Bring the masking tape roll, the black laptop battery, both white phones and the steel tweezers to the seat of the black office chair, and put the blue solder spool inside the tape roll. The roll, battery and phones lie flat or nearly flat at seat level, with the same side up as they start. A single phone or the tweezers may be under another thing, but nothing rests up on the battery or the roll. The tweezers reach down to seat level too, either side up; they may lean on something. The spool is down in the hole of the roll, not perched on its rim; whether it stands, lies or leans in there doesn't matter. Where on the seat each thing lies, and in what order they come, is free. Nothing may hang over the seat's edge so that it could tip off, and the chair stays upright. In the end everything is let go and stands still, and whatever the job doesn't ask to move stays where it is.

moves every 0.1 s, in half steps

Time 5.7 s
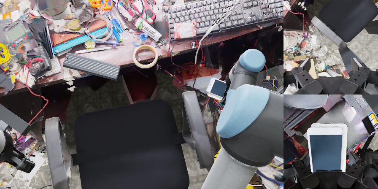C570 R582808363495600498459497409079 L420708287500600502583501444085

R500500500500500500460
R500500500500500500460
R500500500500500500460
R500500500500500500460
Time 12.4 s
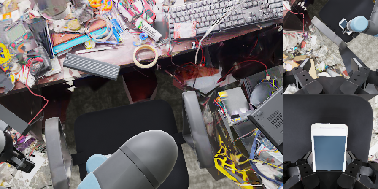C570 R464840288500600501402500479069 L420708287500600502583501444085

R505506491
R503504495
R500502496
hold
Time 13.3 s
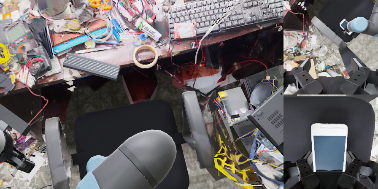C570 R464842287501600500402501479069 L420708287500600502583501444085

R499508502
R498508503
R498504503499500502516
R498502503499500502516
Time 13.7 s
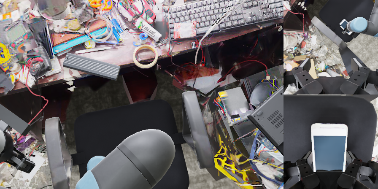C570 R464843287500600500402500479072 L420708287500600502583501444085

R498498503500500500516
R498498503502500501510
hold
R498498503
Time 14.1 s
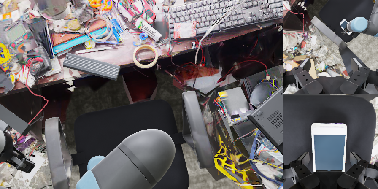C570 R464843287500600500402500479085 L420708287500600502583501444085

hold
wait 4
R508454502
R515408502
R546386508
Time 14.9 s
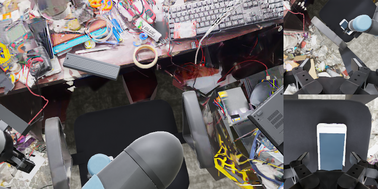C570 R466833287500600500402500479085 L420708287500600502583501444085

R570400511
R594412513
R597416513
R600418512
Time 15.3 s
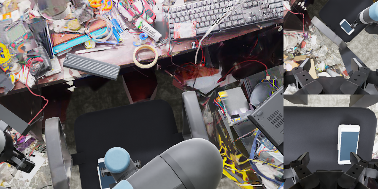C570 R483817290500600500402500479085 L420708287500600502583501444085

R597418513
R598416511
R597418513
R598418511
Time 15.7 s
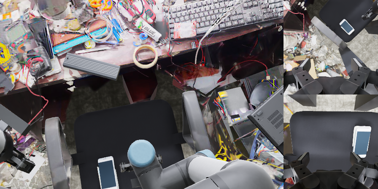C570 R501802292500600500402500479085 L420708287500600502583501444085

R600418512
R600418512
R598418511
R596420510
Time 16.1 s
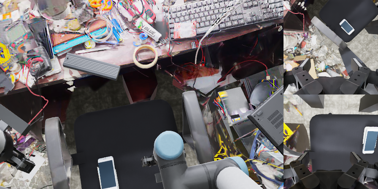C570 R519786295500600500402500479085 L420708287500600502583501444085

R598420511
R598420511
R598418511
R595418512
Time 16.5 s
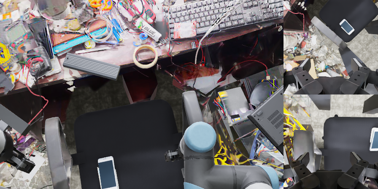C570 R535774296500600500402500479085 L420708287500600502583501444085

R597418513
R597418513
R599418514
R561448510
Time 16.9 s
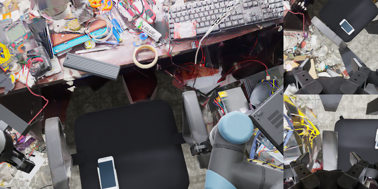C570 R555757299500600500402500479085 L420708287500600502583501444085

R525478505
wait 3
L503500506500502500500
L508500526500508500500
L517502554500518500500
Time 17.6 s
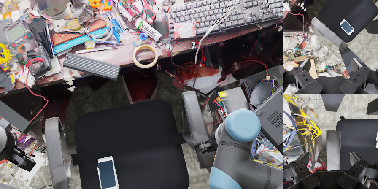C570 R556756299500600500402500479085 L420708288500600502582501443085

L527504585500528500500
L535512611500538500500
L542522634500544500500
L549536651500550500500
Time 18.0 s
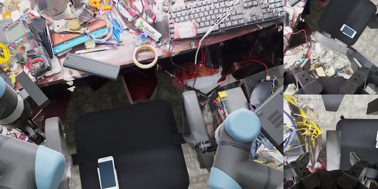C570 R556756299500600500402500479085 L427711310500600502565501424085

L552552665499554502500
L555572671499558502500
L556592674499558502500
L555610671498558499500
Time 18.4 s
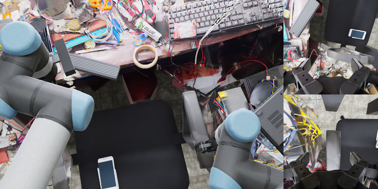C570 R556756299500600500402500479085 L437726341499600501533501406085

L555624664498558499500
L551634650498558499500
L545638633500554500500
L540636614500548500500
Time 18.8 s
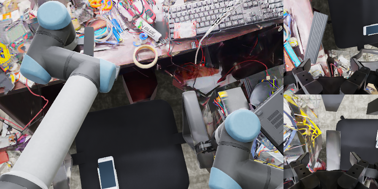C570 R556756299500600500402500479085 L445750368500600500498500400085

L533626594500542500500
L527610573500534500500
L520584553500526500500
L513552533500516500500
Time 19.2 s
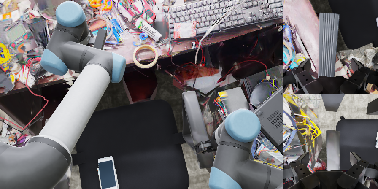C570 R556756299500600500402500479085 L449769380500600500478500402085

L507522516500508500500
L504506505
L503500502
L503500502
L503502502
L503500502
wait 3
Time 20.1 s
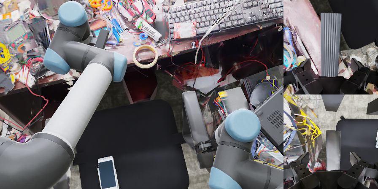C570 R556756299500600500402500479085 L450770381500600500476500403085

hold
L502512501500502500495
L503524502500504500495
L504534500500504500491
L503536499500504500495
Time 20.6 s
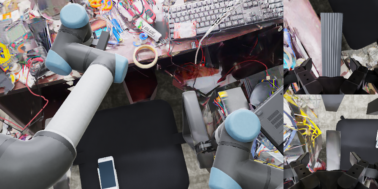C570 R556756299500600500402500479085 L451774382500600500474500403078

L501534498500502500494
L501534498
L500532496
L499532495
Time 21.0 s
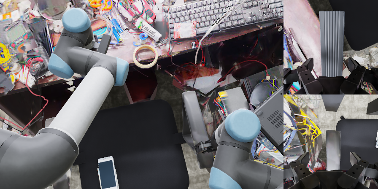C570 R556756299500600500402500479085 L451779382500600501473501404074

L499526495
L498522496
L499518497
L498518496
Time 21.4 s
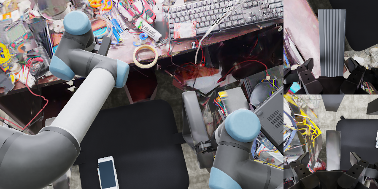C570 R556756299500600500402500479085 L451782382500600501473501404074

L498512496498500499460
L498508496498500499460
L498506496498500499460
L497504498499500502460
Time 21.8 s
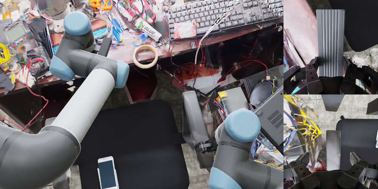C570 R556756299500600500402500479085 L451783382501600500473501404051

L495504497499500502460
L495504497499500502460
L498504496500500500460
L498504496
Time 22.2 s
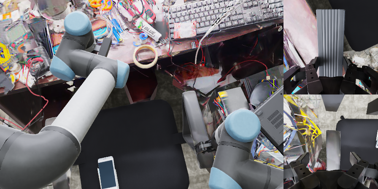C570 R556756299500600500402500479085 L451783382500600501473501404051

L497504498
L497504498
L498504496
L499480486
L502454476
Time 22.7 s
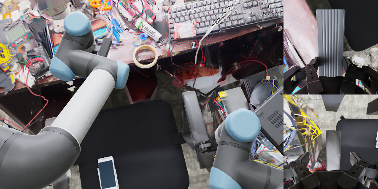C570 R556756299500600500402500479085 L451781381500600501473501404051

L513436445
L523432421
L530430402
L529428403
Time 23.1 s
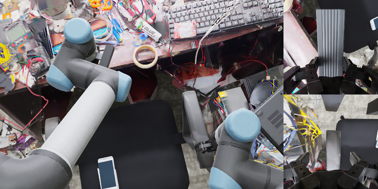C570 R556756299500600500402500479085 L455770367500600500473500404051

L519454439
L508478475
L500496500
L500494500
L500496500
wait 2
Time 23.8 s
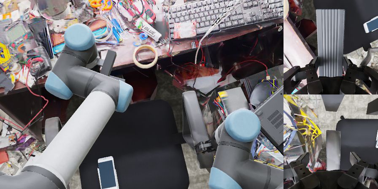C570 R556756299500600500402500479085 L457766361500600500473500404051

hold
L503510499500498500490
L513544494500492500490
L526594487500486500490
L537640473498478499490
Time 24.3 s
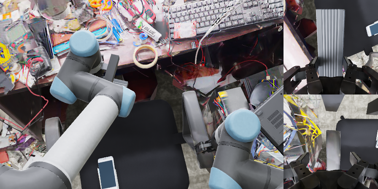C570 R556756299500600500402500479085 L460776360500600501479501402051

L540672456497474501490
L537690436497468501490
L533694420499466502490
L522686406500466500490
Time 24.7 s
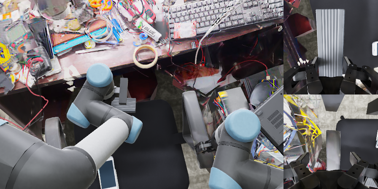C570 R556756299500600500402500479085 L467809349500600501499501400051

L513668399499468502490
L504646398497470501490
L497618406497474501490
L494586423498480499490
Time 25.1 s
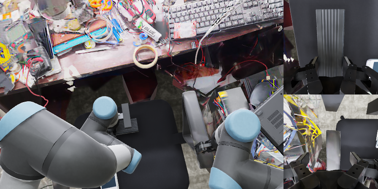C570 R556756299500600500402500479085 L468831333500600500515500401051

L493552449500488500490
L496526475
L498510492
L499506495
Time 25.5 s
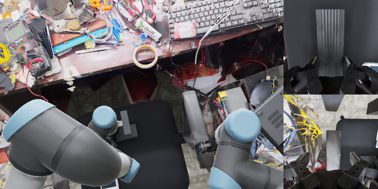C570 R556756299500600500402500479085 L467837328500600501521501402051

L498506496
L498506496
L499504497
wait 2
L500504500
L500506500
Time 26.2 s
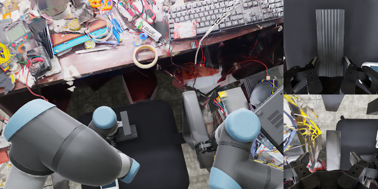C570 R556756299500600500402500479085 L467838327500600500521500402051

L500508500
L500508500
L502508501
L502508501
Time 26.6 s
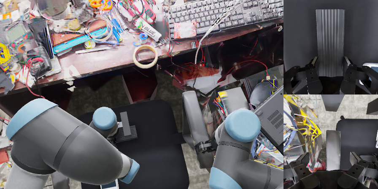C570 R556756299500600500402500479085 L467840327500600500521500402051

L501504503500500500515
L501502503500500500515
L501500503500500500515
L501500503500500500511
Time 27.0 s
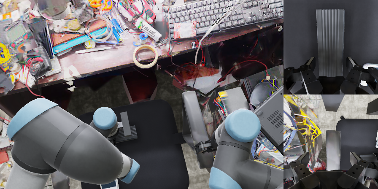C570 R556756299500600500402500479085 L467840327500600500521500402066

hold
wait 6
L498454503
L498410508
L493378519500502504500
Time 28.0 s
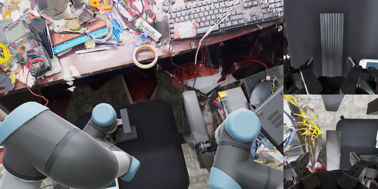C570 R556756299500600500402500479085 L467830328499600500520500402066

L491380527499502506500
L486384543499502506460
L485388554499502506460
L479400571500502507460
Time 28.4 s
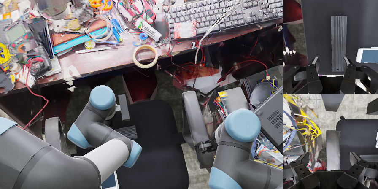C570 R556756299500600500402500479085 L465812334496600498519499402049

L476408581500502507471
L472420592501502505487
L471426597500502507500
L469430600500502507500
